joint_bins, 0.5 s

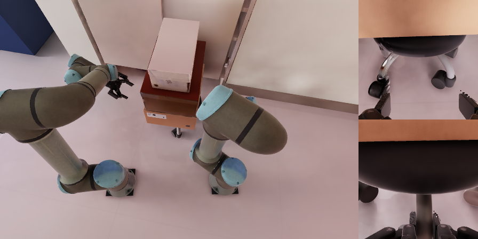R joints 50 -92 143 -111 -45 51, 374 -159 75, 18 78 -60, 97 -23 0, 22. L joints 95 -76 110 -103 -141 -62, 465 237 166, -17 -79 -59, -98 21 -1, 88. Camera -189 -9 1041, 48 -3 -88, -2 -100 2

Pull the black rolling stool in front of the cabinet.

123 123 124 141 125 123 175 127 127 130 125 127 126 255
